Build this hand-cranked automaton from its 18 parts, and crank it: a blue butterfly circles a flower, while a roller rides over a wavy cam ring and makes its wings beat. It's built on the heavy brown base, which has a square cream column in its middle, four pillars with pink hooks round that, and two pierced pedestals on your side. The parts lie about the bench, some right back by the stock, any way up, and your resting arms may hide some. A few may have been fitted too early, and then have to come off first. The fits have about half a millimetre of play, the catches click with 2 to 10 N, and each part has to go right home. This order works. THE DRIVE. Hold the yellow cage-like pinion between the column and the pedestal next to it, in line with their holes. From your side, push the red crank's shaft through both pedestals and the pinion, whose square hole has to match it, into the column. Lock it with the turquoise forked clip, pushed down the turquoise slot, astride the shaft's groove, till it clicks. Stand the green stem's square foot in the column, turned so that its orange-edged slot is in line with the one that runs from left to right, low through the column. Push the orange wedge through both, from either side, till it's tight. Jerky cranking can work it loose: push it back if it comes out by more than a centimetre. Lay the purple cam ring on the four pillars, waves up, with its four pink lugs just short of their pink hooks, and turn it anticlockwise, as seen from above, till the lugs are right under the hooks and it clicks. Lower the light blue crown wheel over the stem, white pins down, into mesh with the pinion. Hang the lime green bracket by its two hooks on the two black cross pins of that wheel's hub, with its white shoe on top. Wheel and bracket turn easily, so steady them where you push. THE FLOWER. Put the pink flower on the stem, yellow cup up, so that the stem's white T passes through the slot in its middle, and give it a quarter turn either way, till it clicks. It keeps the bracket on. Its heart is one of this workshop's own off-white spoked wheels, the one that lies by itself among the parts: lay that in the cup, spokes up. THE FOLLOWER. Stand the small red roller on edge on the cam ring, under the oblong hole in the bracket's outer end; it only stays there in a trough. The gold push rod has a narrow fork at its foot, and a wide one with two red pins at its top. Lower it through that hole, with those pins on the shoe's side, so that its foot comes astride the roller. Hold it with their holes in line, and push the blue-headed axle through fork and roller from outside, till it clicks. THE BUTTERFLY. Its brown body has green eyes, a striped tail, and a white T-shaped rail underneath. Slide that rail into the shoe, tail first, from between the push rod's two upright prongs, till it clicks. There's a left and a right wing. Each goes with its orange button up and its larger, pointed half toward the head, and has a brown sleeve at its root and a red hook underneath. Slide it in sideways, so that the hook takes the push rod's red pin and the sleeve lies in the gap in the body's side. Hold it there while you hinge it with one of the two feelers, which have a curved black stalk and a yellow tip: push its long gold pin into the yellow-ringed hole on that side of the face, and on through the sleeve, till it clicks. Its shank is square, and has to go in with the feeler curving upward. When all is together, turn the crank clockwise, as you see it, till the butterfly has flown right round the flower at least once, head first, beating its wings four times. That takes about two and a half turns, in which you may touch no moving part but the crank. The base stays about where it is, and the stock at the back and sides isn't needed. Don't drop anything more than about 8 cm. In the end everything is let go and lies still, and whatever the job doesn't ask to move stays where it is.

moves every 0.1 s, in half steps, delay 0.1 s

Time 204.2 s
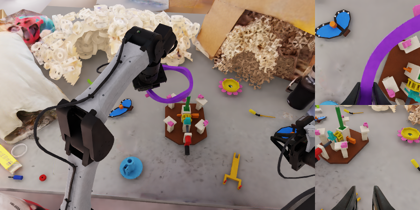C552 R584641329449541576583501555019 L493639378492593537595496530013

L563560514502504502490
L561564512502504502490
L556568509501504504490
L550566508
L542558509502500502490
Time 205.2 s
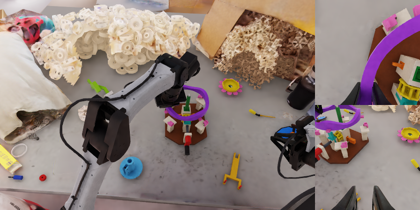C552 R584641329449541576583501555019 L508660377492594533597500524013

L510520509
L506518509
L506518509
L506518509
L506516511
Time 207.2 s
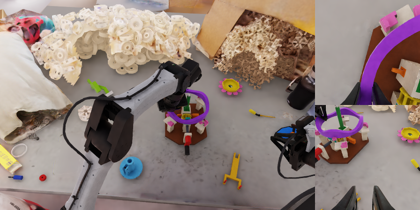C552 R584641329449541576583501555019 L510666378491593535597500525013

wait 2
L500500498500498500490
L502500498500496502490
L501502496500494502490
L501504496500494502490
L497510494499494504490
L493514495497496505490
L493516495497496505490
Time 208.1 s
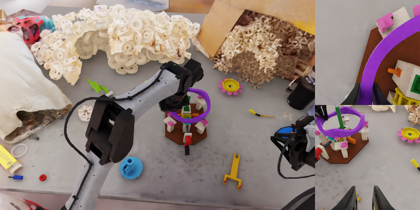C552 R584641329449541576583501555019 L511666378490593536596499528013

L493516495
L493516495
L493520495
L493524495
L493524493
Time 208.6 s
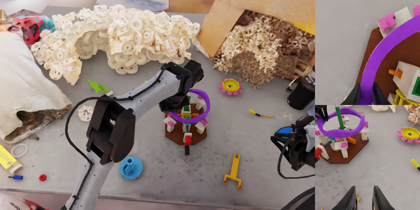C552 R584641329449541576583501555019 L511666378490593536596500529013

L493520493
L493518495
L493518493
L495516495
L497510496
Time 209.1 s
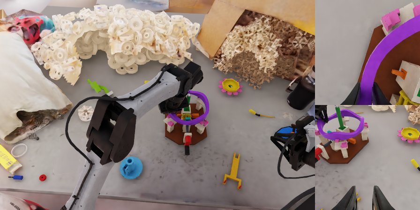C552 R584641329449541576583501555019 L510668377488593535596501529013

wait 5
L500502500
hold
L500504500
L500504500
L500506500
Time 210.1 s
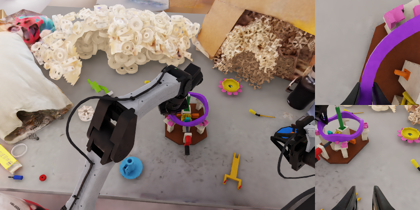C552 R584641329449541576583501555019 L510670377488593534596502529013

L500506500
L500508500
L500508500
L500508500
hold
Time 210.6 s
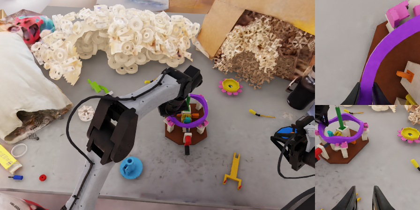C552 R584641329449541576583501555019 L510672377488593535596502529013

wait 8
L500498498
L500502498
L499504496
L497504496
L499504496
L499504496
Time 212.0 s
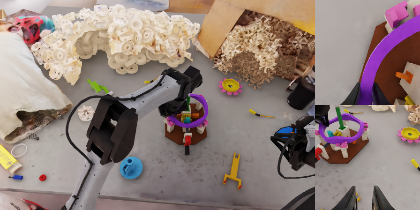C552 R584641329449541576583501555019 L510672377488593535596501529013

L499504496
L499504496
L499504496
L499504496
L497504496
L499504494498498500490
L499502494498494500490
L499502492498492500490
L501502492498490500490
L503500493498490500490
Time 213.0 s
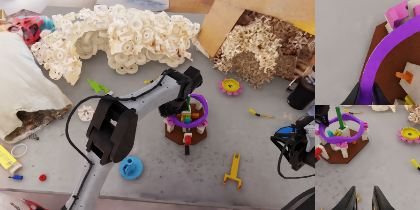C552 R584641329449541576583501555019 L510672377488593536595501531013

L503500493498488500490
L503500493498490500490
L503498493498490500490
L503500493498490500490
L505500493498490500490
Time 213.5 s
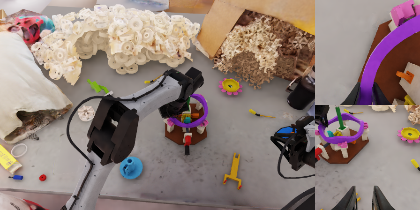C552 R584641329449541576583501555019 L510672376486593535594501535013

L505500493498490498490
L505500493498488498490
L505500495498488498490
L505500495498488498490
L505498493498488500490
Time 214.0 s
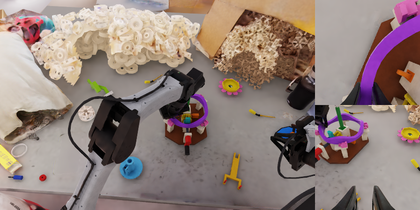C552 R584641329449541576583501555019 L510672375485593534592501539013

L505498493498486500490
L505498491498486500490
L505500491500484498490
L504500489500484498490
L505500491500486500490
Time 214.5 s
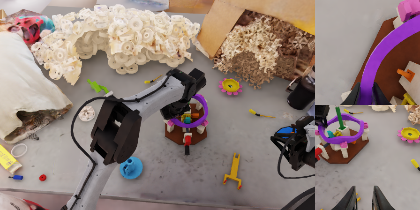C552 R584641329449541576583501555019 L510672374483593533590501543013

L505498493500486500490
L505498495500486500490
L509500490498490498490
L510502488498494498490
L513504484496498499490
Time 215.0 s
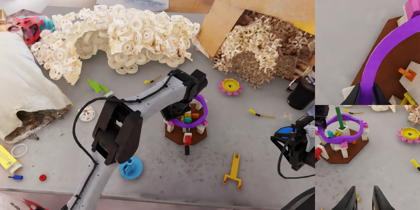C552 R584641329449541576583501555019 L510672373481593532588501548013

L515506479494500499490
L517506479494500499490
L520508474492502499490
L521510468490502500490
L523512468488502500490
L521512468488502500490
L521512468488502500490
L521512468489504498490
L521512468489504498490
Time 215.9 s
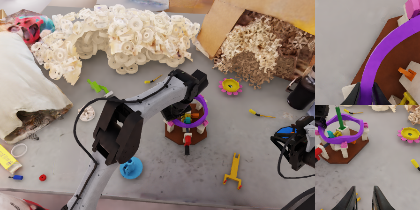C552 R584641329449541576583501555019 L510672373481593532587501549013

L521512468489504498490
L519512468490504500490
L519512470490504500490
L519512470490504500490
L514508475492502499490
L511506482494502499490
L510504484
L506504489496502499490
L503502493
L500500498498500498490
L500498498
L500500498
L502498498
L500500498498502500518
L500500498498500500518
L502498498498500498515
L496498503
L493498505
L493498505
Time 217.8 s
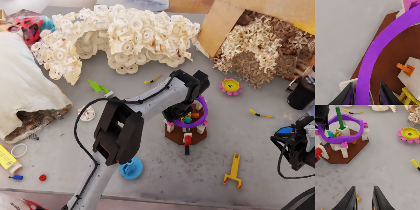C552 R584641329449541576583501555019 L512672372482593531588501548029

L496498503
L497498505
L497498505
L499498504
L499498504
L499498504
hold
